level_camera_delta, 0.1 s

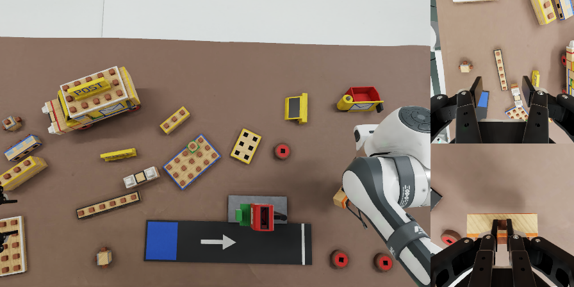R 398 792 2, 6 94 -34, 70 20 69, 13. L -399 585 -61, 0 100 -1, -12 1 99, 57. Camera 878, 2 99 15, 100 -2 0

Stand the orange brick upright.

R507493482519492522487 L500500500500500500501
